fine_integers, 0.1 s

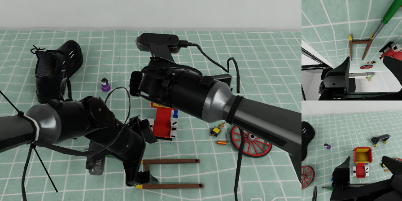R 403 11 149, 64 -9 -77, -15 -99 0, 100. L 253 46 66, 4 -53 -85, 100 0 5, 91. Camera 12 52 577, 63 -1 -77, -1 -100 1
40310,1103,14882,28997,-2163,10581,9980,25335,4556,6601,18997,18781,-4927,9088

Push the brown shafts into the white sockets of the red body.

40306,1101,14888,28998,-2190,10573,9980,24879,3885,6185,18896,19114,-5438,8994
